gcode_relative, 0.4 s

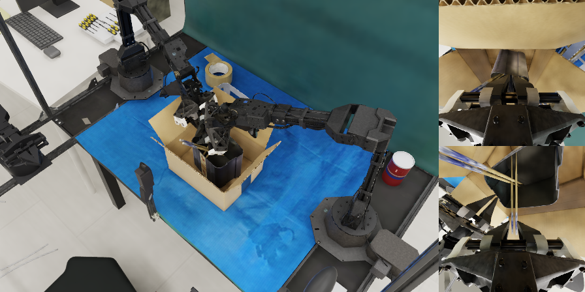R -126 -2 193, -19 51 -84, -56 -76 -34, 15. L -65 50 143, -4 -33 -94, 100 2 -5, 0. Camera -617 -523 1074, 46 41 -79, 67 -74 0

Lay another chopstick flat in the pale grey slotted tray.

T1 G91 G1 X-11.4 Y7.3 Z-24.0 A0.0 B0.0 C0.0 S15.4
T2 G91 G1 X-0.4 Y-0.4 Z0.0
